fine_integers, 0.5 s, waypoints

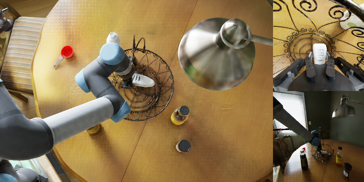R 577 -226 55, 7 -24 -97, 99 16 4, 50. Camera 255 -371 1282, 22 9 -97, 39 -92 0
57721,-22602,5490,18917,22221,-2019,4964

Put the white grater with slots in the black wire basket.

57957,-23154,3890,19045,22208,-2080,6943
